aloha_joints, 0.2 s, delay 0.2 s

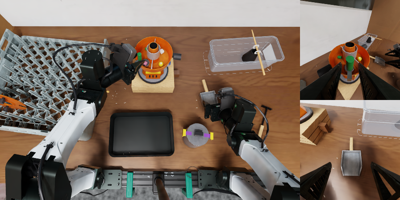R joints -2 70 17 14 -12 -9, 313 -236 69, 77 16 -62, 20 -98 0, 89. L joints -10 84 52 14 36 10, 410 80 240, 65 -70 -27, -73 -68 2, 36. Camera 64 35 789, 33 1 -94, 1 -100 0
[-0.182, 1.474, 0.899, 0.238, 0.632, 0.179, 0.40, -0.031, 1.226, 0.299, 0.243, -0.204, -0.161, 0.99]

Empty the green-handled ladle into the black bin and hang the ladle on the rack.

[-0.190, 1.476, 0.925, 0.240, 0.615, 0.172, 0.39, -0.031, 1.226, 0.299, 0.243, -0.204, -0.161, 1.00]
